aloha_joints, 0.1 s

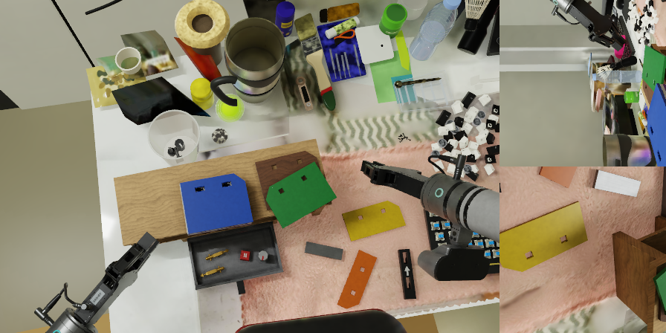R joints 22 54 -145 -124 -155 -29 97, 332 -192 141, 53 37 -76, 6 88 47, 17. L joints 10 -78 154 75 156 -68 -98, 251 169 189, 69 -73 1, 0 0 -100, 25. Camera 126 36 989, 27 -4 -96, -14 -99 0
[0.169, -1.353, 2.690, 1.308, 2.719, -1.187, -1.708, 0.39, 0.378, 0.941, -2.537, -2.156, -2.709, -0.506, 1.689, 0.26]

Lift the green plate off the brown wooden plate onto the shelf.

[0.169, -1.353, 2.690, 1.308, 2.719, -1.187, -1.708, 0.42, -0.226, 1.190, -2.334, -2.021, -2.920, -0.084, 1.529, 0.25]
